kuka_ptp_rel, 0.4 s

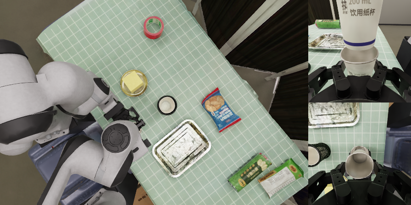R joints 27 -23 13 -156 7 133 76, 290 -8 201, 0 -1 -100, -100 -6 0, 64. L joints -23 19 12 -161 -111 106 134, 288 -5 53, 14 -93 -34, -99 -15 0, 62. Camera 391 -19 1036, 5 7 -100, 84 -54 0

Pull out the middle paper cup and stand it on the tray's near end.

R: PTP_REL {A1 -3.40, A2 -2.10, A3 -4.32, A4 -2.26, A5 -1.80, A6 0.04, A7 -6.32}
L: GRIP(84.8)
